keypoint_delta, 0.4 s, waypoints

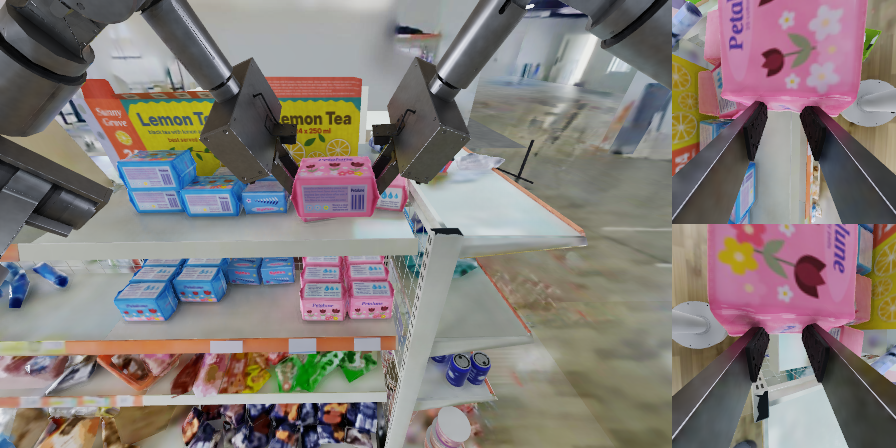R 72 200 448, -36 86 35, 0 -38 93, 31. L -76 200 451, 37 86 35, 2 37 -93, 31. Base. Head 0 33. Camera 732, 0 55 84, 100 0 0

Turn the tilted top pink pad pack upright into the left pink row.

R500500500500498504500502496 L500500500500498504500501496 B480505500
